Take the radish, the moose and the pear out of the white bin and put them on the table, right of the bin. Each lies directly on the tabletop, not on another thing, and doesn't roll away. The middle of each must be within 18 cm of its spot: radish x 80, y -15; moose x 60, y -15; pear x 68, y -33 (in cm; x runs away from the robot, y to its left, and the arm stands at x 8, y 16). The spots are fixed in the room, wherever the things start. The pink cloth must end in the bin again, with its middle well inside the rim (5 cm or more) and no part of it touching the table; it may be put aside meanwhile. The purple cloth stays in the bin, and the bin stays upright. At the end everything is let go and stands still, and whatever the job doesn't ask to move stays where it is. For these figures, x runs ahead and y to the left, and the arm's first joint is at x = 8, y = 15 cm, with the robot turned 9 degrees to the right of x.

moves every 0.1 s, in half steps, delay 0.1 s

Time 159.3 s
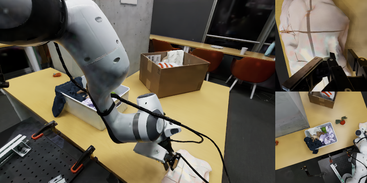C533 R544650324538588471430547554029e450508314

R498502496
hold
hold
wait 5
R498500499500500500525
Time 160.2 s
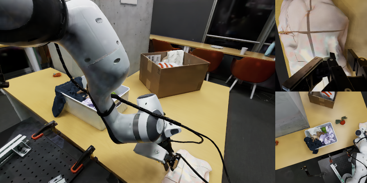C533 R544650324537588471430547554029e450508314

R498500499500500500525
R497500500500500500525
R497500500500500500518
R497500500500500500509
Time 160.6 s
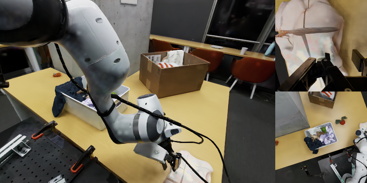C533 R544650324537588471430547554049e450508314

hold
hold
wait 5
R487472510
R475446518
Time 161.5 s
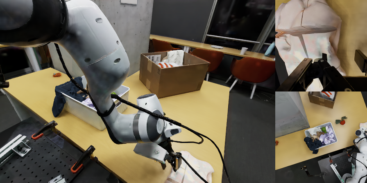C533 R544650324538588471431547554054e449508314

R450404539505504504500
R425368555506508508500
R400346569510516513500
R384338573512522520500
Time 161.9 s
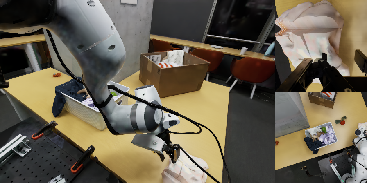C533 R541640330537589473431546556054e446500313

R369346579514522524500
R362358581515522525500
R358382588515520525500
R359400594517522524500
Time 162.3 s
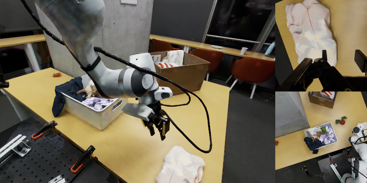C533 R527618345528593477436536567054e435484309

R373428590519538518500
R386450583521556515500
R395468582522568510500
R398476584524574509500
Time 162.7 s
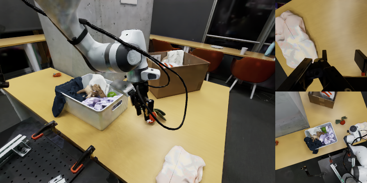C533 R510607360518597482448524582054e427476307

R393482596525578507500
R387484607525580507500
R384484614524580509500
R383484616522580508500
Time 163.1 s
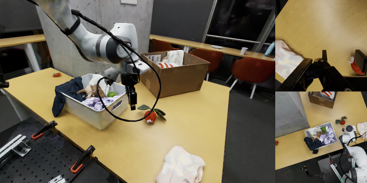C533 R494604378511599491488511599054e421474310

R386484618523580506500
R389484621525580507500
R394484627526580506500
R397484630527580504500
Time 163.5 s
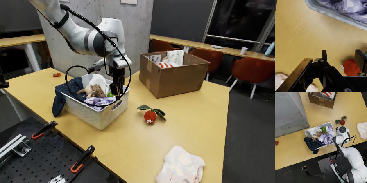C533 R480603393507600497522501597054e417474313

R400484630527580504500
R401486631527580504500
R418494614526580506500
R433504598526578506500
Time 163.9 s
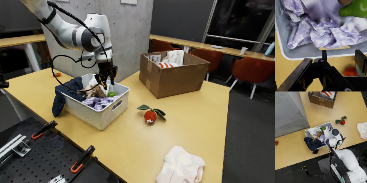C533 R463600411508599507558490581054e411474317

R436528588519556505500
R432548584512534504500
R439560572507518503500
R451564560506510502500
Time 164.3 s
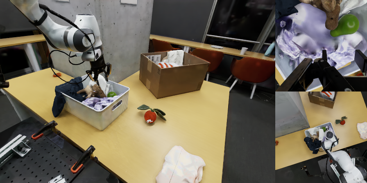C533 R452602422510599513577485562054e406476322

R475548544504506501500
R494530529
R505514522
R508504519
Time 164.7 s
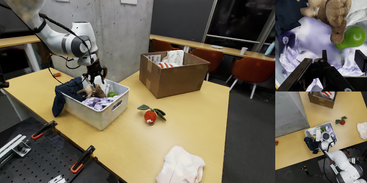C533 R446609426510599513578484560054e405480327

R505502517
R502504517
R499506514
R498506512
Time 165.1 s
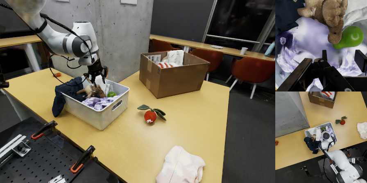C533 R447609428510599514579484559054e405480327

R499506507
hold
hold
hold
